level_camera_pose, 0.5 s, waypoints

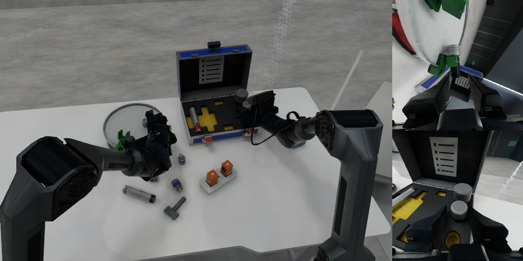R 186 659 671, -43 36 83, 89 2 46, 43. L -92 605 549, -2 36 93, -35 -88 33, 41. Camera 723, 1 76 65, 100 -2 0
R546665418457536583589502546043 L477651387498536593465412533041

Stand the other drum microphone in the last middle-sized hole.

R546665418457536583589502546044 L477655393499538593464413535040
